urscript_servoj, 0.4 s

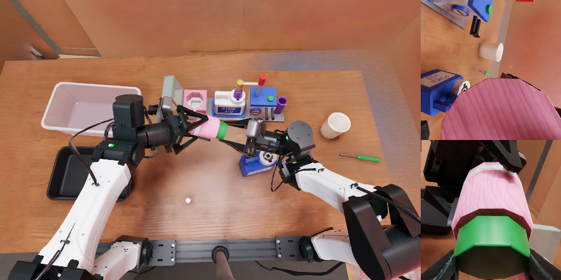R joints 19 91 32 59 -57 -14, 309 -5 219, 27 96 0, 93 -26 25, 45. L joints -8 78 54 -19 55 -57, 316 68 238, 30 -87 -38, 18 -34 92, 85. Camera 68 36 801, 35 0 -94, -3 -100 -1
servoj([0.3258, 1.5832, 0.5643, 1.0339, -0.9886, -0.2460]) # right
rq_move(131) # right
servoj([-0.1312, 1.3596, 0.9459, -0.3272, 0.9655, -0.9915]) # left
rq_move(23) # left

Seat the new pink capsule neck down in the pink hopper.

rq_move(255) # right
servoj([-0.1355, 1.3564, 0.9400, -0.2989, 0.9381, -1.0140]) # left
rq_move(20) # left
